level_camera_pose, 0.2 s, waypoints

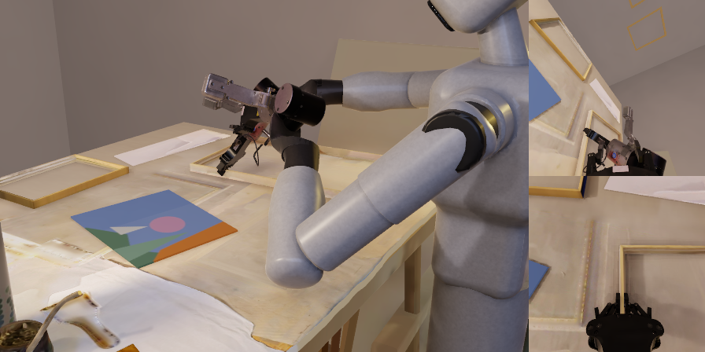R -109 491 1444, -50 82 28, 48 -1 88, 7. L -57 299 1275, -50 25 83, 22 -89 40, 58. Camera 512, 0 33 94, 100 0 0
R473623611450582528548499588007 L486575569450525583522411540058

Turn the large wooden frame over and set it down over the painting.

R473620611449582526548503587000 L486575569450525583522411540057
